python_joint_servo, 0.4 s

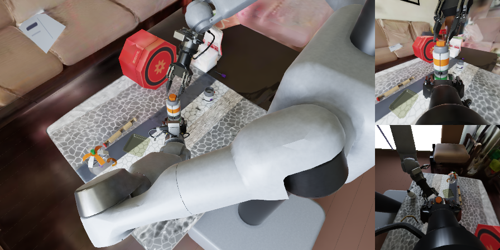R joints 35 50 -93 91 57 -12 -39, 464 -18 293, -4 58 -81, 100 7 0, 45. L joints 4 -49 87 -94 -64 -17 -20, 459 -15 155, 58 -67 -46, -75 -66 0, 56. Camera 28 449 992, 36 -46 -82, -79 -62 0
right.servo_j([0.614, 0.877, -1.622, 1.588, 0.998, -0.209, -0.679])
right.gripper.move(0.045)
left.servo_j([0.070, -0.859, 1.516, -1.647, -1.109, -0.299, -0.350])
left.gripper.move(0.056)

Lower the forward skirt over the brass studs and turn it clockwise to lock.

right.servo_j([0.638, 0.852, -1.623, 1.597, 0.994, -0.210, -0.711])
right.gripper.move(0.046)
left.gripper.move(0.015)
